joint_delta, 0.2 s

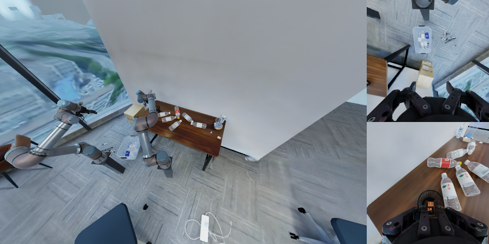R joints 110 -52 50 -85 -122 -86, 704 -168 125, 15 -50 -86, -96 -29 0, 18. L joints 72 -127 111 -101 -82 -16, 370 469 261, 48 0 -88, -2 100 -1, 87. Camera -422 -669 1125, 65 5 -76, 7 -100 0

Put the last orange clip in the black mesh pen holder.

R491492538463500490482 L500500500500500500501
